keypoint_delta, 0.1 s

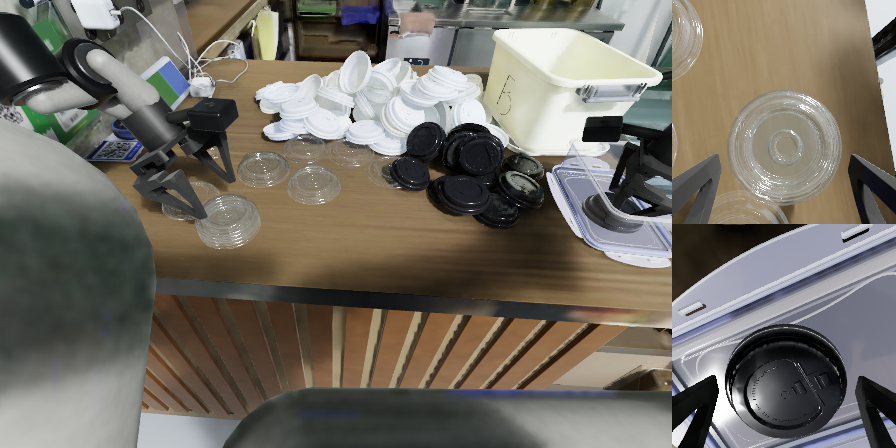R 438 342 384, -13 99 9, 55 0 84, 87. L -171 308 361, 48 87 -15, -23 -4 -97, 82. Base. Camera 373, 0 72 70, 100 -1 0

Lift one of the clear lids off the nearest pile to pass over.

R499500500502500504498500496 L503501499502502509500497500 B500500500
